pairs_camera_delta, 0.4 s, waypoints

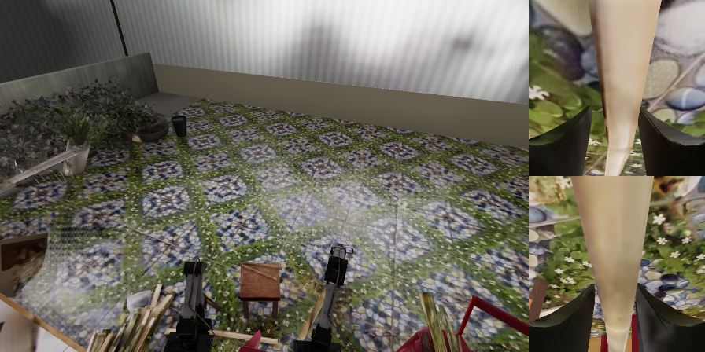R 407 655 1613, -1 84 54, 83 31 -46, 38. L -324 923 1530, 0 84 54, 5 -54 84, 43. Camera 1649, 0 -82 -57

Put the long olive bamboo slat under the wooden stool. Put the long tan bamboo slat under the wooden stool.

R: position x=+0 y=+0 z=+0 grip=-38 | L: position x=+2 y=-161 z=-63 rotation rx=+0.9 ry=-0.2 rz=+0.2 grip=-43
